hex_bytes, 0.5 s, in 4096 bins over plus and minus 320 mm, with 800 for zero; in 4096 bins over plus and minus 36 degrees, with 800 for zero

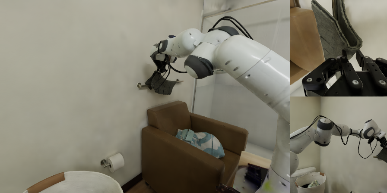R 120 53 1150, -19 69 70, -45 -70 56, 27. Camera 458, 0 24 97, 100 -1 0

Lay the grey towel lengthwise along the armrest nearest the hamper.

7FD7FC8037FB7FE801FE9
